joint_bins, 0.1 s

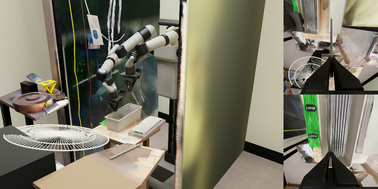R joints -59 13 -57 -52 -45 -72 -68, 458 -71 120, -15 -2 -99, -17 99 0, 7. L joints -96 17 -93 -38 5 -61 -66, 515 120 314, 1 0 -100, -29 96 0, 7. Camera 1645 1198 853, -71 -62 -34, -66 75 0

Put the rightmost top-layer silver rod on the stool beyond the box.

128 128 128 129 129 128 128 0 128 128 128 128 128 129 128 0
